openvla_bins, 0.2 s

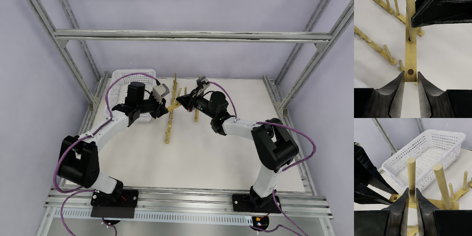R 11 -90 898, -80 -52 31, 56 -42 72, 8. L -53 -42 914, 75 -14 65, 55 68 -48, 18. Camera 928, -1 -56 -83

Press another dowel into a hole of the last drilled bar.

128 129 131 126 132 128 0 128 128 128 128 128 128 0
